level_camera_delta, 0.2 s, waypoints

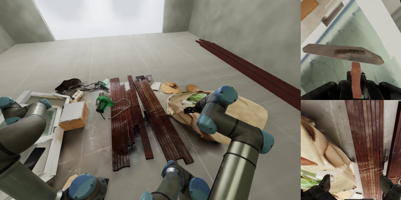R 272 574 459, -9 89 44, -99 -2 -16, 88. L -971 798 515, -29 95 13, -42 0 -91, 17. Camera 979, 0 71 70, 100 0 0

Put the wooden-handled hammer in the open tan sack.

R448507508499481499500 L571480502501531501483
